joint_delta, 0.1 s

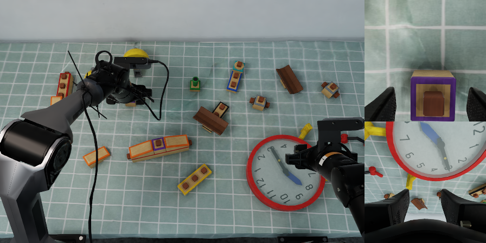R joints 3 55 -30 -7 37 6, 234 -297 138, 52 -2 -85, -2 100 -4, 47. L joints -22 118 -80 2 41 -21, 424 154 31, 25 -2 -97, -3 -100 1, 54. Camera -7 -3 852, 40 0 -92, 1 -100 0

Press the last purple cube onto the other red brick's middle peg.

R492491494504500491501 L500502497499503505501
